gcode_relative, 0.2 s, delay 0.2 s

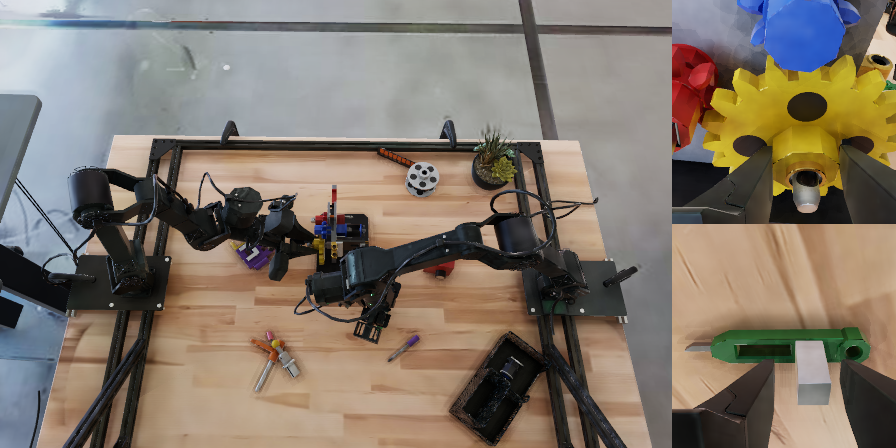R -57 -88 31, -7 -24 -97, 94 -34 1, 27. L 77 70 74, -7 -92 -38, -99 1 15, 26. Camera -300 14 1030, 41 1 -91, 1 -100 0

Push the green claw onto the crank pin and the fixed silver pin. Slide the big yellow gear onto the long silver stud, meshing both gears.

T1 G91 G1 X0.0 Y0.0 Z0.0 A0.0 B0.0 C0.0 S28.2
T2 G91 G1 X-0.4 Y-1.5 Z-0.1 A0.0 B0.0 C0.0 S0.0
